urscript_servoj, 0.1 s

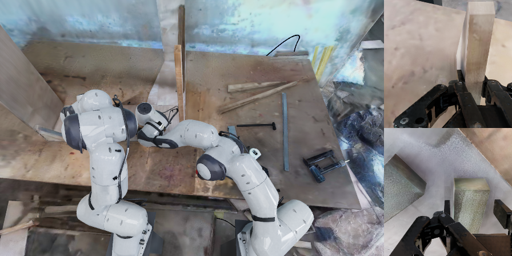R joints 41 64 17 -60 -23 139 9, 536 356 43, 19 23 -95, -76 65 0, 62. L joints -10 29 41 -120 -10 108 21, 348 544 81, -55 -15 -82, -28 96 1, 23. Camera -116 17 1141, 54 3 -84, 8 -100 1
servoj([0.7082, 1.1213, 0.3011, -1.0397, -0.4029, 2.4233, 0.1639]) # right
rq_move(75) # right
servoj([-0.1721, 0.5083, 0.7233, -2.0946, -0.1720, 1.8877, 0.3661]) # left
rq_move(189) # left

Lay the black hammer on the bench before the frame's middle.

servoj([0.6672, 0.9468, 0.3005, -1.3237, -0.4155, 2.5310, 0.2129]) # right
rq_move(82) # right
servoj([-0.2007, 0.4725, 0.7233, -2.0738, -0.2081, 1.8154, 0.2760]) # left
rq_move(254) # left
